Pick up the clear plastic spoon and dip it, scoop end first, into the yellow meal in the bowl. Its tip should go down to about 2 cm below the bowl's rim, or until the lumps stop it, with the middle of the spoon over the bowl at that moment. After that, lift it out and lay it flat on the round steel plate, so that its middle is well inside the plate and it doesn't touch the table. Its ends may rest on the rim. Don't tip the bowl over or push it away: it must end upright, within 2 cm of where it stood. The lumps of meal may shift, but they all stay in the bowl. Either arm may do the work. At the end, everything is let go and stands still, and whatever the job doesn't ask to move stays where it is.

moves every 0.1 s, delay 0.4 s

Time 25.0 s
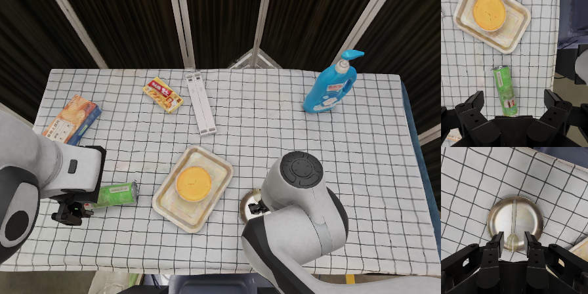C569 R538685276501600495406499467030e567548193 L436641278501600499498499400085e433556160

R500497495498503499500
R500497495498503499500
R500497495498502499500
R500497495498502499500
R500497495498502499500
R500497495498502499500
R500497495498502499500
R500496496
R499496498
R499496499
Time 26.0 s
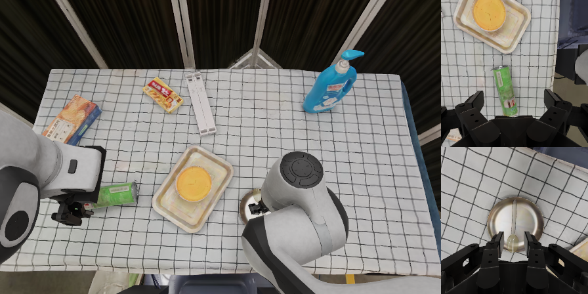C569 R538685276501600494406499467030e567548193 L436641278501600499498499400085e433556160

R499497500
R499498500
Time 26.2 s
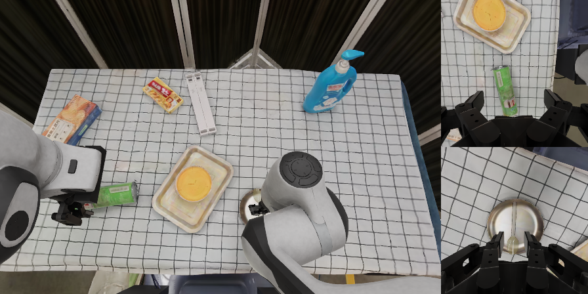C569 R538685275502600493405500467030e567548193 L436641278501600499498499400085e433556160

R499498500
R499498500
